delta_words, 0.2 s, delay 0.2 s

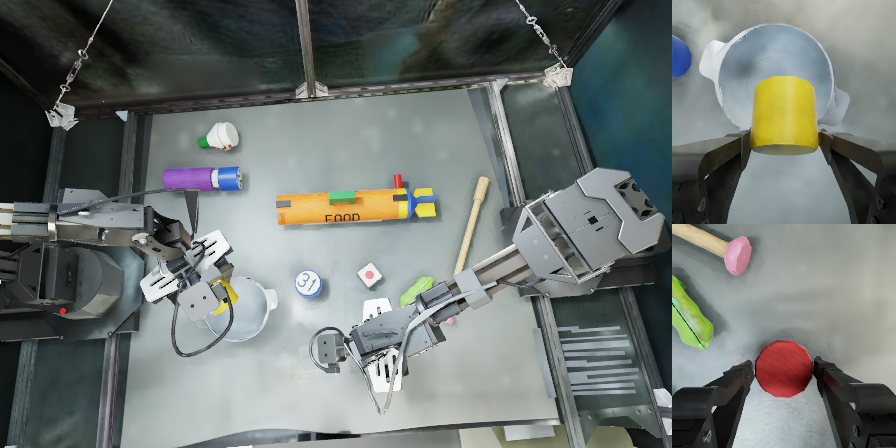R 105 807 26, 27 96 1, 9 -1 -100, 52. L -235 734 127, 17 95 -25, -81 -1 -59, 52. Camera 835, -1 95 32, 100 1 0

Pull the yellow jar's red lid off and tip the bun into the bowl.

R left 1 down 2 tipaway 0 close 16 L right 10 up 7 near 6 tipaway 16 cw 1 tipleft 11 close 16
